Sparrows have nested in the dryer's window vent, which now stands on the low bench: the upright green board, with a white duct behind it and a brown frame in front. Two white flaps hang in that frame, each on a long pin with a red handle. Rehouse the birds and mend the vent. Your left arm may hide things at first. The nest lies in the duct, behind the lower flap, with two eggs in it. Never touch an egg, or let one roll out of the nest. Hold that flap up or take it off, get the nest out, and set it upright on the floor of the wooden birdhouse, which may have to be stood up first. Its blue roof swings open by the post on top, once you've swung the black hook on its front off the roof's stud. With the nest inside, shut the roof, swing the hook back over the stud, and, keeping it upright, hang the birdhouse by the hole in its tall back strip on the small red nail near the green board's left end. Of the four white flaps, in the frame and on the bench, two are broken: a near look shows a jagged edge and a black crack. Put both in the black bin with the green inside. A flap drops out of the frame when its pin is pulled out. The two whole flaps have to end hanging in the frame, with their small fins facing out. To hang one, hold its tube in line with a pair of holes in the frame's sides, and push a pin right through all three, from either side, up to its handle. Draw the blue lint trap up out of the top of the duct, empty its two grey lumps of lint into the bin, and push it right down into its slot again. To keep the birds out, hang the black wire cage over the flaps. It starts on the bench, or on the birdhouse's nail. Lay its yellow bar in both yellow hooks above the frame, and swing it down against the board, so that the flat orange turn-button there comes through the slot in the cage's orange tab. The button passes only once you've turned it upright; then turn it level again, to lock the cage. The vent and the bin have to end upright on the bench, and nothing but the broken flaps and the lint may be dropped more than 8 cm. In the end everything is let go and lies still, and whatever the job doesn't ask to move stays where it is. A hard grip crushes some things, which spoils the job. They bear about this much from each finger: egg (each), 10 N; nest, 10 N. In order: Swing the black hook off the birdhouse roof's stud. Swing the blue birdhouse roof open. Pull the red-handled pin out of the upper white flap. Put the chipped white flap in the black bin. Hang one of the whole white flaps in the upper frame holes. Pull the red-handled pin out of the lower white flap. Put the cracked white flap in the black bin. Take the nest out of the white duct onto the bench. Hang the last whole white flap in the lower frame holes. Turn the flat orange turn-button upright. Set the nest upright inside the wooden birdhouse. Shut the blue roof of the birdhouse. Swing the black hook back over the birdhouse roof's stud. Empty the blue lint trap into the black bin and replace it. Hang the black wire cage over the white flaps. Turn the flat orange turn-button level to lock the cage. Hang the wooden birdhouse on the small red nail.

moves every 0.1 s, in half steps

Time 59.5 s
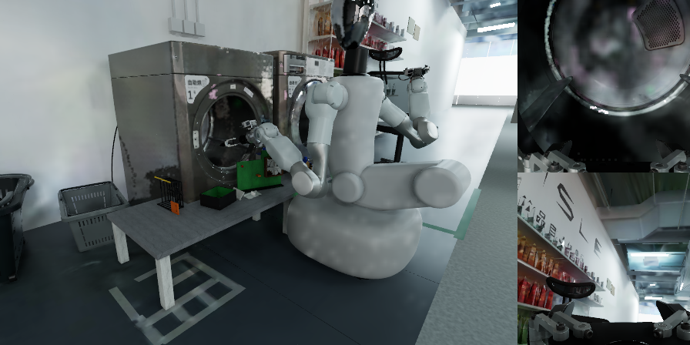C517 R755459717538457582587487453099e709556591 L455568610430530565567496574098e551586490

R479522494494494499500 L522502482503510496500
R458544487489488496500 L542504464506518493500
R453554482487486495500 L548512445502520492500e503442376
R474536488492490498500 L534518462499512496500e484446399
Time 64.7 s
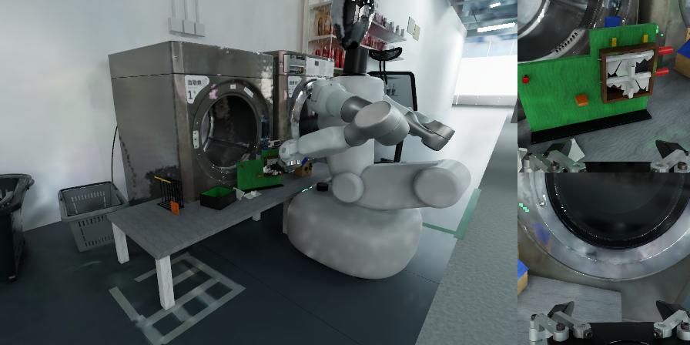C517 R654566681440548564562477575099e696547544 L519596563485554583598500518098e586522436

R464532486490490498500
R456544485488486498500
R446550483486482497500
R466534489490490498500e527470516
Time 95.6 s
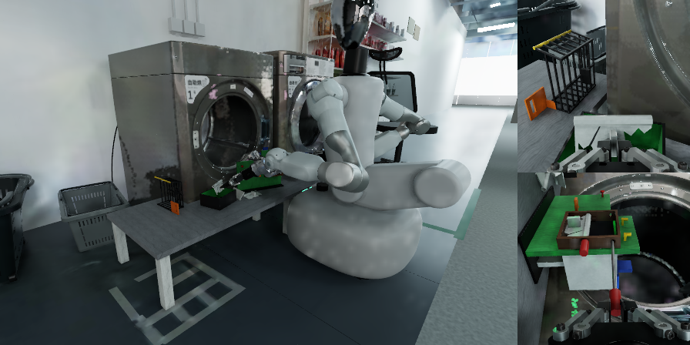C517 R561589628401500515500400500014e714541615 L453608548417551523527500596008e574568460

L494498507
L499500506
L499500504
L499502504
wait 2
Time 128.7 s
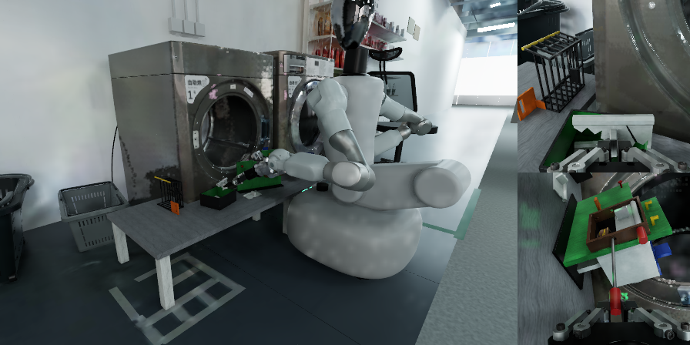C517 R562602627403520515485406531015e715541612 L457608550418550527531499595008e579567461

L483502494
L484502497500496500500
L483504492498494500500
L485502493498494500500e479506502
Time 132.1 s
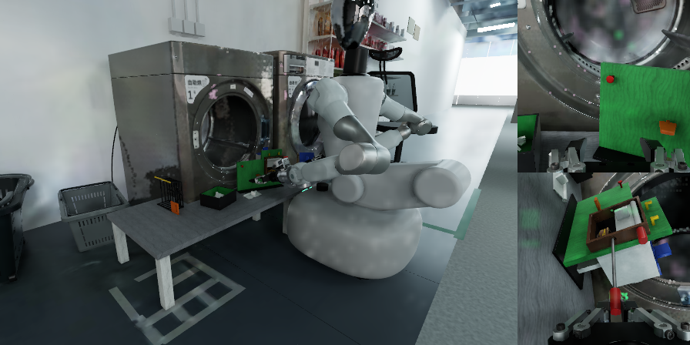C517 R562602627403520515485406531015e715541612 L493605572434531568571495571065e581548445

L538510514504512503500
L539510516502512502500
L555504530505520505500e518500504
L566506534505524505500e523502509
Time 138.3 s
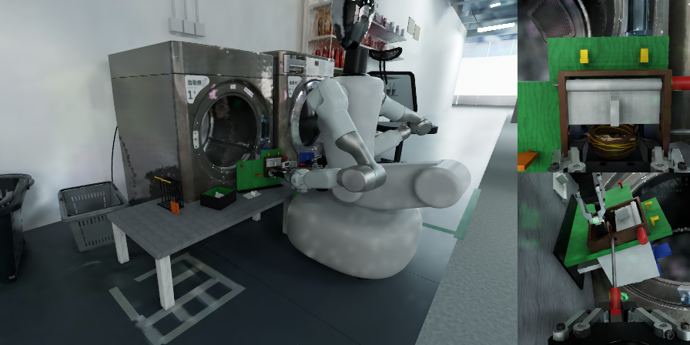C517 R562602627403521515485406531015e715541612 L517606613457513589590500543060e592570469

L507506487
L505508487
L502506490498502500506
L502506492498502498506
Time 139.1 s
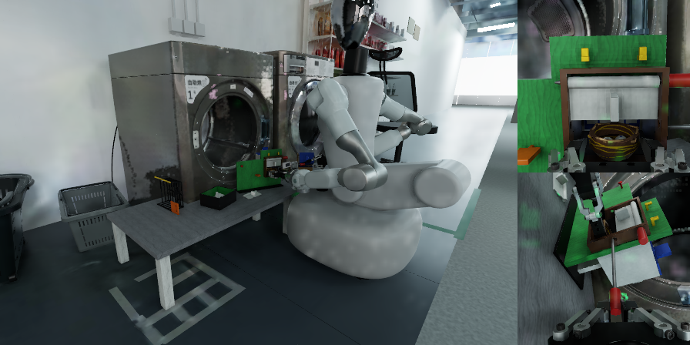C517 R562602627403520515485406531015e715541612 L517606611458514589590500543066e592568468

hold
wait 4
L497500504
L496500509
L493498515
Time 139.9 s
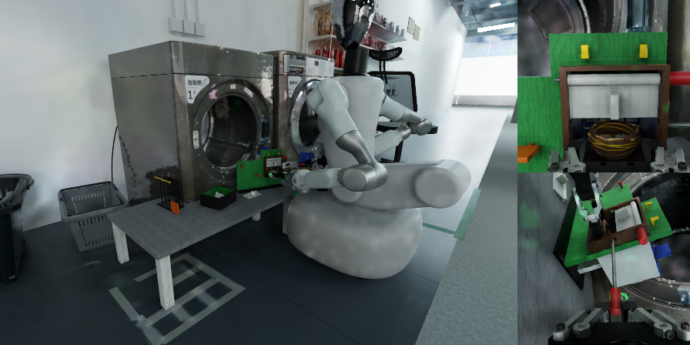C517 R562602627403520515485406531015e715541612 L517607612458515589590500543066e592569468

L490496516
L494496511502502500495
L496496507502502500495
L497498504502500500495
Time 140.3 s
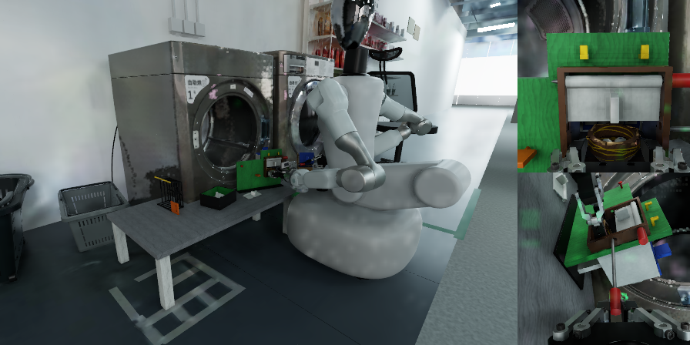C517 R562602627403520515485406531015e715541612 L517607614458515590591499542062e592570469

hold
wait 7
L501498496
L501496494
L508498483500502502500
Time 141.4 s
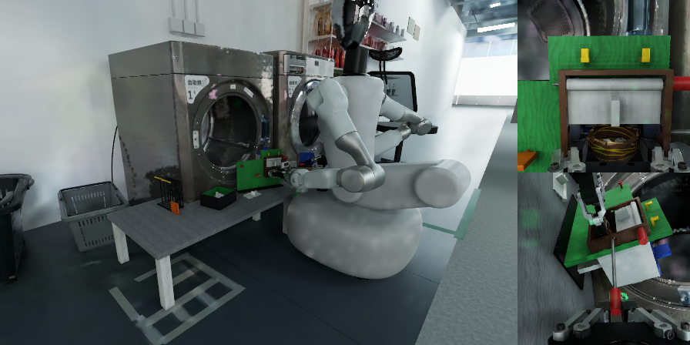C517 R562602627403520515485406531015e715541612 L517605613458513590591499542060e592570469

L514500470
L518506465498504500500
L519508465496506497500
L518508463496508499500
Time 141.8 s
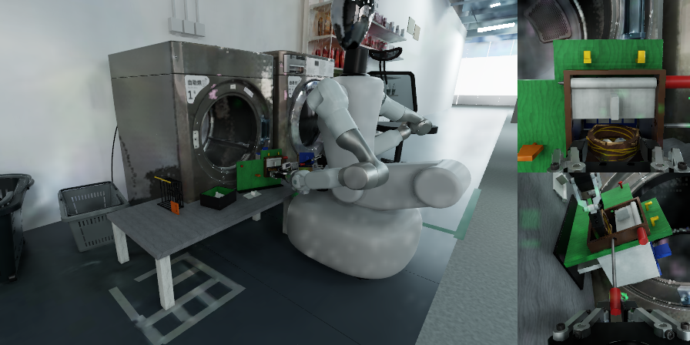C517 R562602627403520515485406531015e715541612 L519605608461513591592499540060e592566464

L520504461498508502500
L521508457498510502500e503468468
L523508458498510500500e504468470
L525514460496514499500
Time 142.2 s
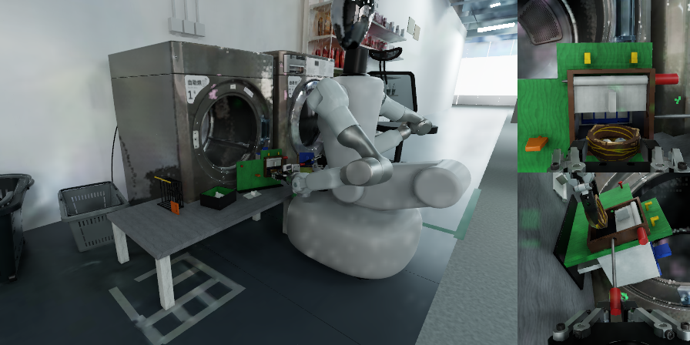C517 R562602627403520515485406531015e715541612 L523605601467513593594499533060e591561458

L532518464496520499500
L537528481492528500500
L545540499488534500500e463506492
L543536509489538502500e464522507
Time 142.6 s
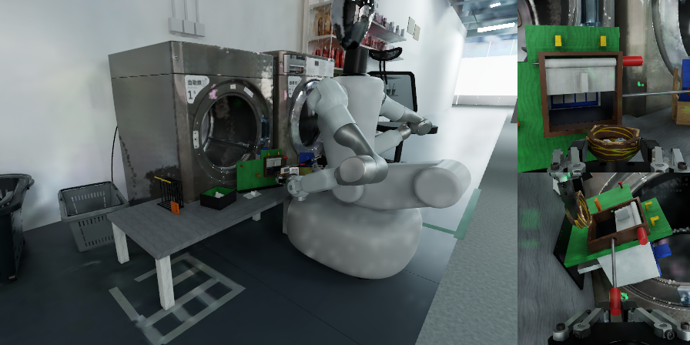C517 R562602627403520515485406531015e715541612 L533611599488518598599499512060e584559454

L534532513493536503500
L528532512493534503500
L526528512493530503500e465530519
L520522510495524503500e488530526
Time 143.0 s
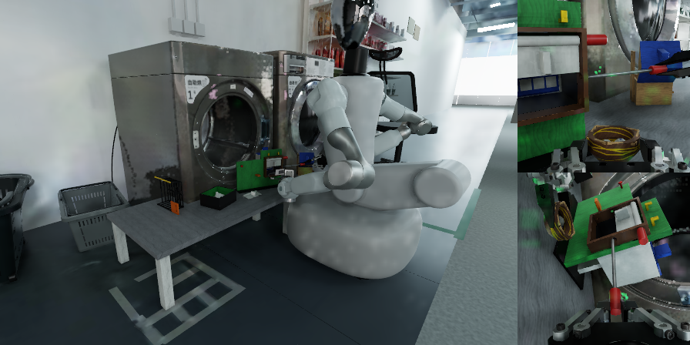C517 R562602627403520515485406531015e715541612 L540618600511523597599500489060e576564456

L504518509498510502500
L499520506498504500500
L504520503498504500500e519518524
L504516503e527518528
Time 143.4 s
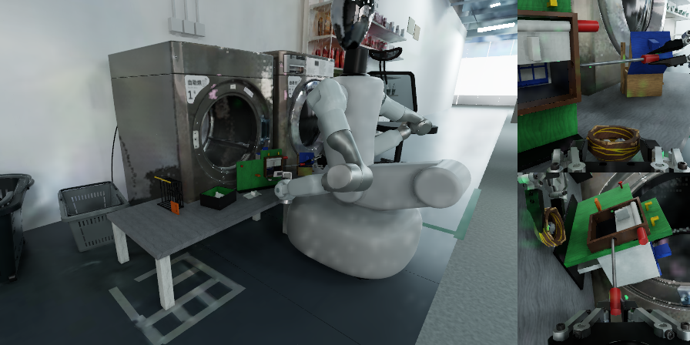C517 R562602627403520515485406531015e715541612 L542621601516524596599500484060e576567460

L497512505500500500500
L501510504
L500510502
L502512500e517510518
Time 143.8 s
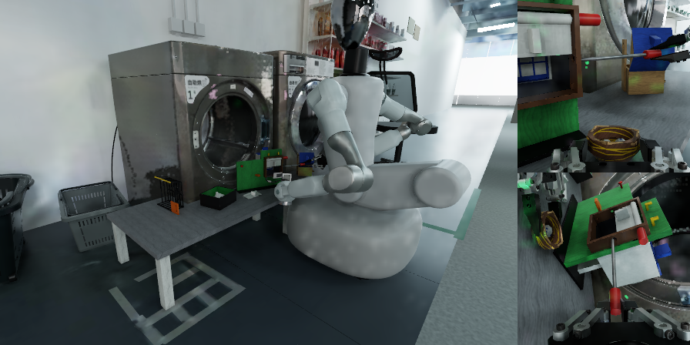C517 R562602627403520515485406531015e715541612 L541624602516524596599500484060e579569462

L502510500500502500518e517508516
L498502502500500498518
L496500499500500500514
L496500499500500500505
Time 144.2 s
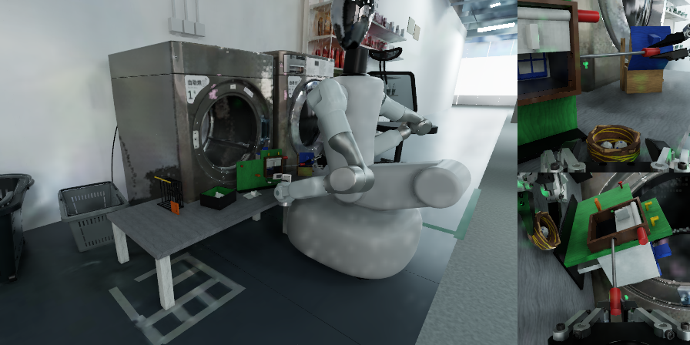C517 R562602627403520515485406531015e715541612 L541624602517524596599500483077e580570464

hold
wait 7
L498486489
L496470479
L498462469
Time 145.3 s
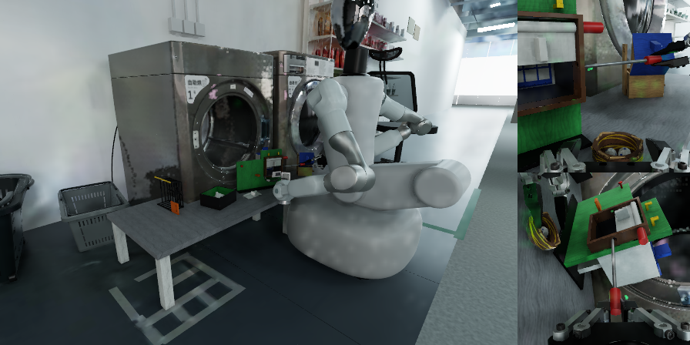C517 R562602627403520515485406531015e715541612 L540621600516523596599500483078e580569463

L501462464
L498460453498498500500
L494456442496496499500
L481478445488484498460
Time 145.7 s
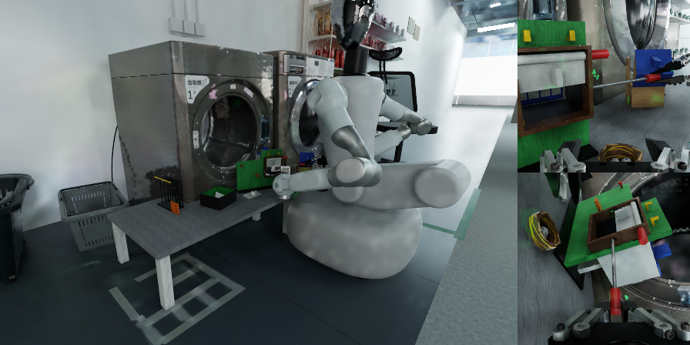C517 R562602627403520515485406531015e715541612 L537612592514524596599500486078e582562456

L469498453481474494460
L467508461481470492461
L464508466483468492480
L461510470483468492491e530462486
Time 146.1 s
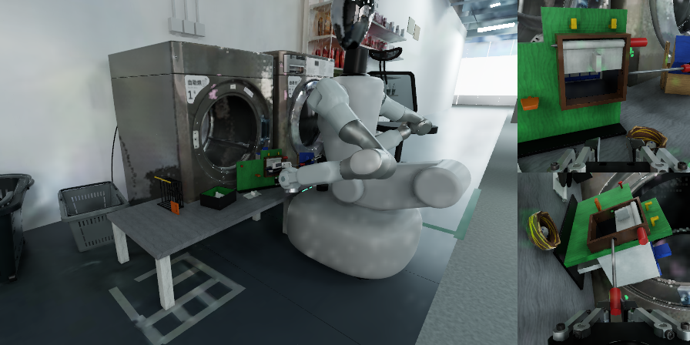C517 R562602627403520515485406531015e715541612 L528612584495536593600496507033e591554453

L461508471483468492500e518464483
L467510471481470492500
L467508471483470494500
L461506471483468494500e515484497
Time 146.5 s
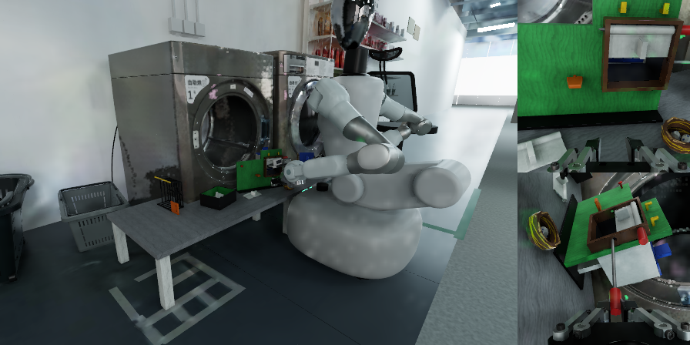C517 R562602627403520515485406531015e715541612 L517615577473550582594494534031e597550452

L457506473483468492500e503490495
L466506477483472494500
L460504477485470495500
L477496493495482497500e488504498
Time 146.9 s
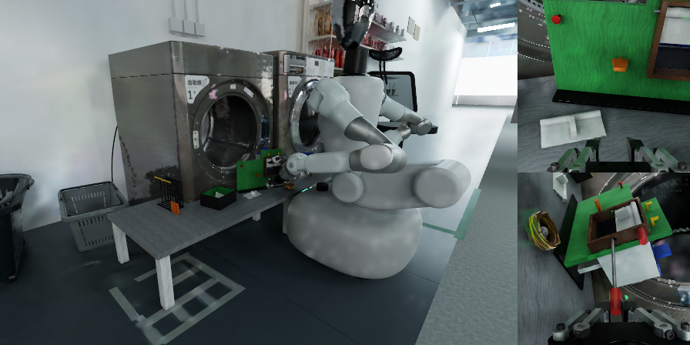C517 R562602627403520515485406531015e715541612 L510618571461561569585495553031e599550454

L477494495496484499500e474506488
L477504485488484498500
L475500491490484498500
L484494501498490500500e477510495
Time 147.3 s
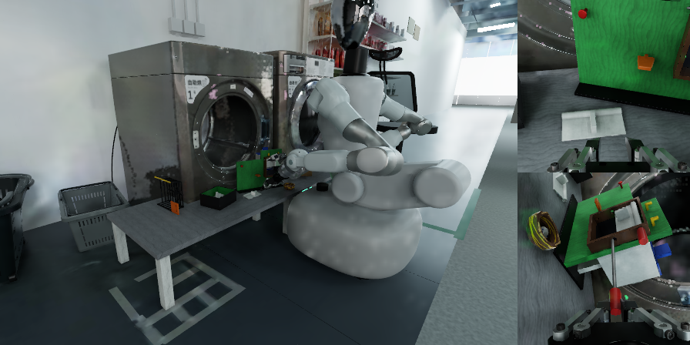C517 R562602627403520515485406531015e715541612 L504618569453566559577497564031e597552454

L485496501498490500500e466506487
L489500496494494499500
L488496500496494499500
L484498497496492499500
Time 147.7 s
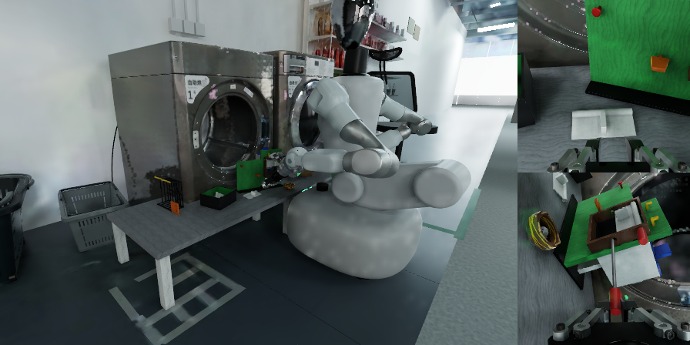C517 R562602627403520515485406531015e715541612 L501619567451568554573499568031e593554453

L486498497496490499500e472510496
L488496500496490499500e463508490
L492498500496496499500
L493496503
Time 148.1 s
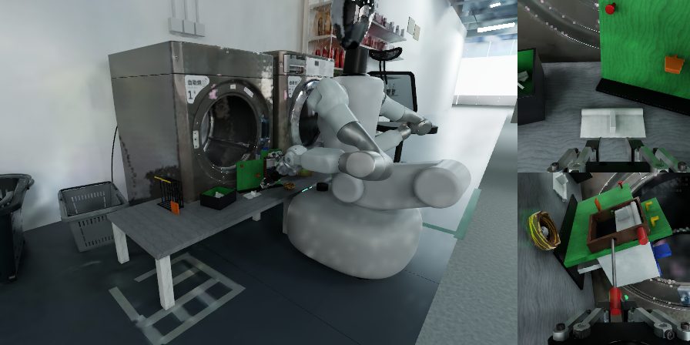C517 R562602627403520515485406531015e715541612 L499619566448571549569500573031e589556453

L497496504e489500496
Le491498494
L499498504
L502498502
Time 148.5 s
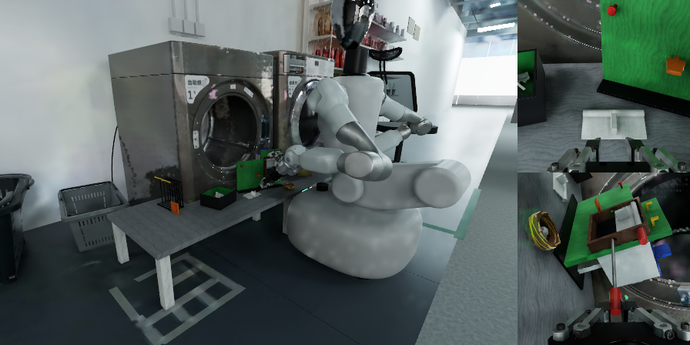C517 R562602627403520515485406531015e715541612 L499619566448570548568500573031e588556453

hold
hold
hold
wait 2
L487508514
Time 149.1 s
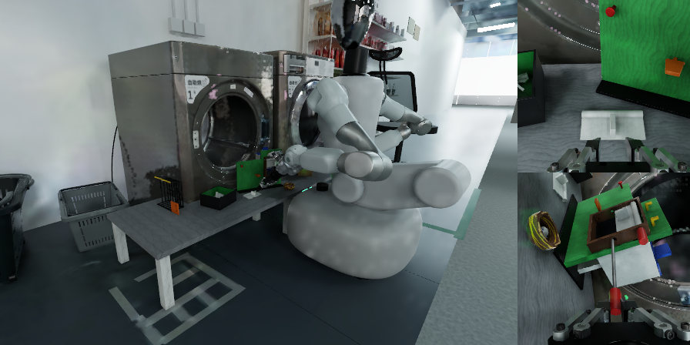C517 R562602627403520515485406531015e715541612 L499619566448571549569500573031e587557453

L476514526
L469512532e450536514
L474504525e450522504
L478504518
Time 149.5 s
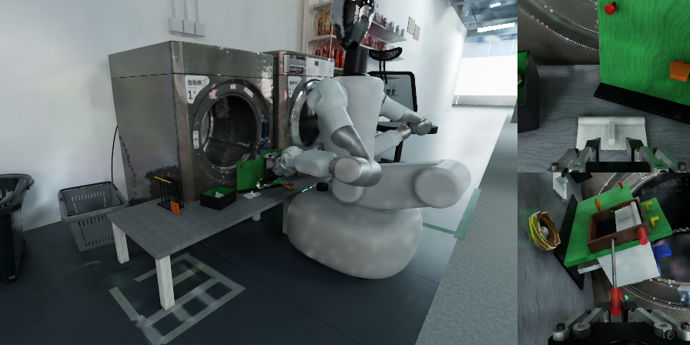C517 R562602627403520515485406531015e715541612 L495622571448571548568500573031e580562455

L483508515
L487510514
L487508514e465508499
L487508512e460504494
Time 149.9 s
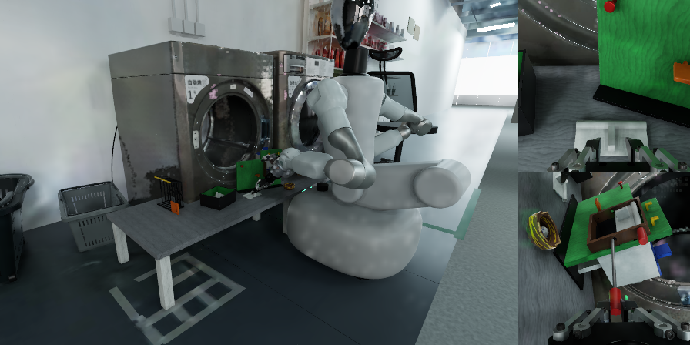C517 R562602627403520515485406531015e715541612 L493624573448571548568499573031e577564456

L488508510
L488508510
L490506508
L493502505500500502470e480500496
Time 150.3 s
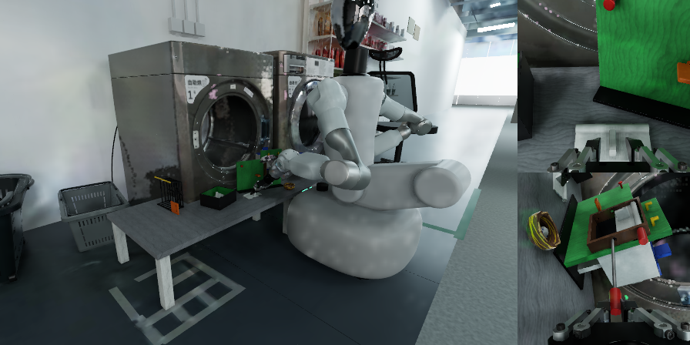C517 R562602627403520515485406531015e715541612 L491625574448570548568500573026e573565456

L497500504500500500470e483496494
L498500502500500500480
L496498501500500500493
L498498502500500500493
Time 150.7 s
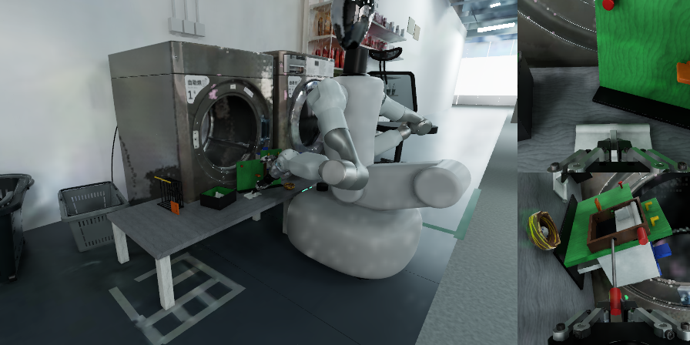C517 R562602627403520515485406531015e715541612 L491625574448571548568500573008e571564456

L498498502500500500493
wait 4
L502478498502500502493
L504456499
L530456504511508508493
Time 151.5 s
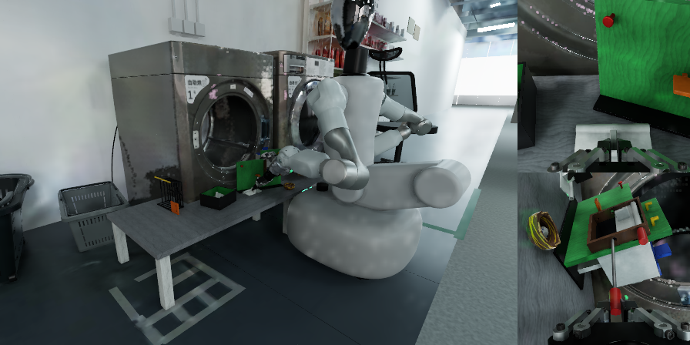C517 R562602627403520515485406531015e715541612 L491619575446567551569500573008e571562454

L551464511521516515493e495422436
L577490502520522514493e504412433
L584496501520524514493
L582498507518520512493
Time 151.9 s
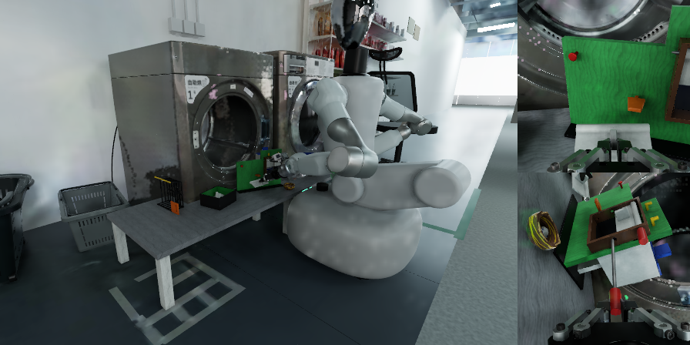C517 R562602627403520515485406531015e715541612 L502611580446548569578498562008e573550445

L576496516516518511493e543472491
L556496516512514509493e554490505
L547494520513508507493
L548484533517510508493
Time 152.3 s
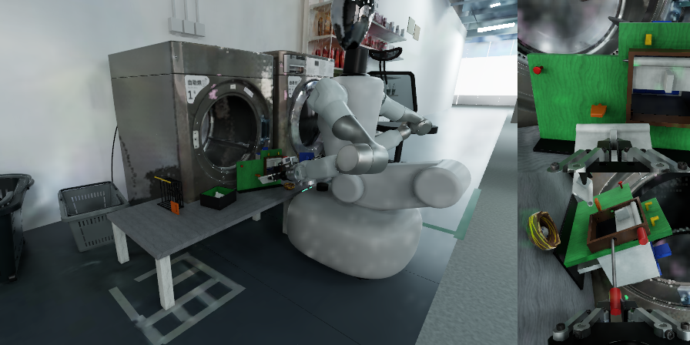C517 R562602627403520515485406531015e715541612 L513607585451535580585498553008e580548445

L548484534515512507493e552512523
L535484530512510509493e565516530
L522486521511502504493
L521492519507502504493
